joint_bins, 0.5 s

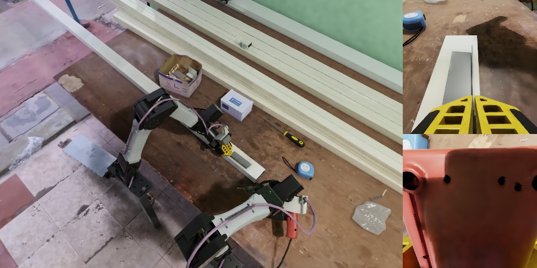R joints -16 68 45 -39 -4 45, 276 -298 126, 47 -7 -88, -78 -50 -38, 74. L joints -17 118 60 1 63 54, 343 -28 59, -3 -92 -38, -100 2 2, 2. Camera -152 -299 1107, 40 34 -85, 65 -76 0

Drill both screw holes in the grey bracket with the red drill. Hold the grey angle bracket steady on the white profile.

150 102 111 175 128 106 87 128 128 128 128 128 128 0
